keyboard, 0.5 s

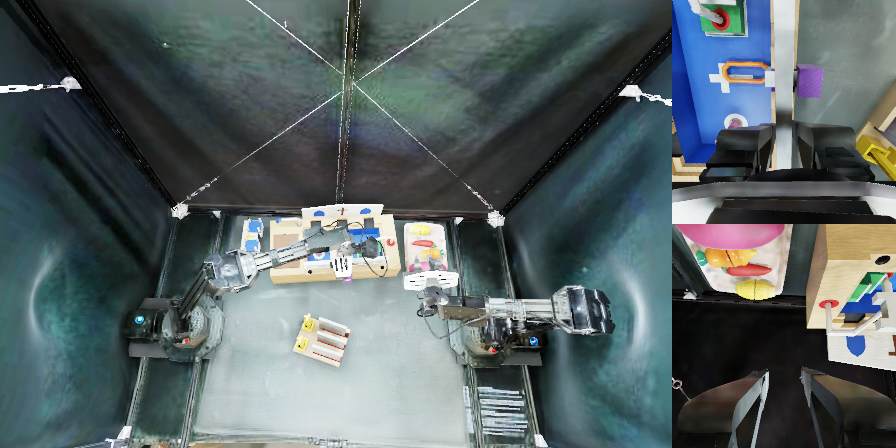R 288 1040 381, -3 60 80, -100 2 -5, 24. L 30 1114 386, -2 100 -1, 10 -1 -100, 12. Camera 1249, 2 90 43, 100 -3 0

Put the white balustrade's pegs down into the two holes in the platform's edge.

L> d1 f8 x12
